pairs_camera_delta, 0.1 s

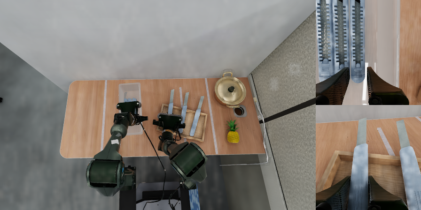R 65 57 941, 11 -58 81, 99 12 -5, 23. L -127 80 922, 8 9 99, 99 -10 -7, 26. Camera 931, 0 -32 -95

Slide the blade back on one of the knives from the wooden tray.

R: position x=+2 y=-2 z=-3 rotation rx=+0.0 ry=+0.1 rz=+0.5 grip=-23 | L: position x=+0 y=-1 z=-5 rotation rx=-0.5 ry=+0.0 rz=-0.5 grip=-1
